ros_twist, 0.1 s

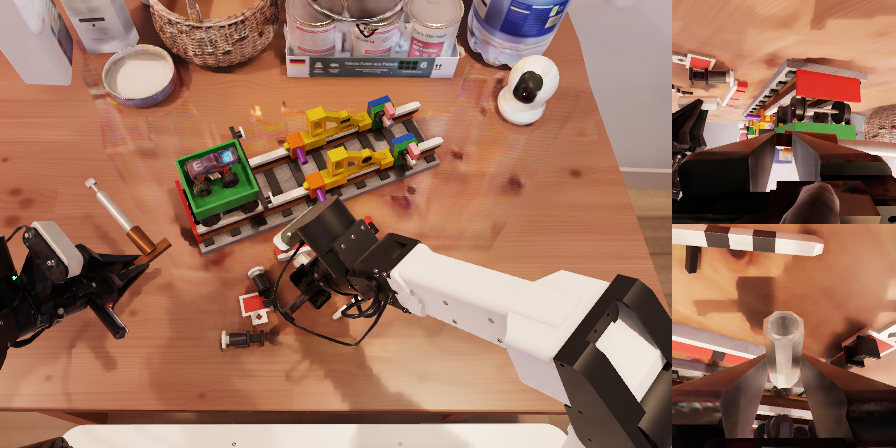R 293 13 44, 33 35 -88, -73 69 -1, 23. L 269 243 109, 60 -61 -52, 71 71 -1, 13. Camera 3 -4 784, 45 -2 -90, 2 -100 3

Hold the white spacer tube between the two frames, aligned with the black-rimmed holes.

right_twist: {linear: {x: -0.001, y: -0.004, z: 0.027}, angular: {x: -0.02, y: 0.02, z: 0.00}}
right_gripper: {position: 0.009}
left_twist: {linear: {x: 0.000, y: 0.000, z: 0.000}, angular: {x: 0.00, y: 0.00, z: 0.00}}
left_gripper: {position: 0.000}
